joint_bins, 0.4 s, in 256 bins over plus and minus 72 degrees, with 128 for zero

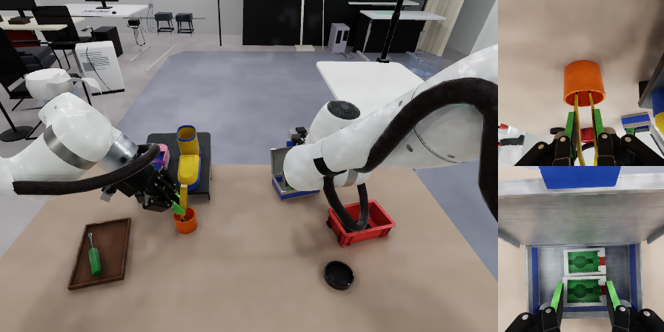R joints 52 21 -29 -121 19 160 -2, 617 -149 30, 35 10 -93, 27 -96 0, 53. L joints -50 -2 37 -135 -49 131 -64, 482 187 82, 0 -60 -80, 100 -1 0, 25. Camera -19 15 599, 79 -1 -61, -1 -100 1

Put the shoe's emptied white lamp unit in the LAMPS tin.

128 129 128 128 128 129 128 198 128 129 128 128 126 129 130 83
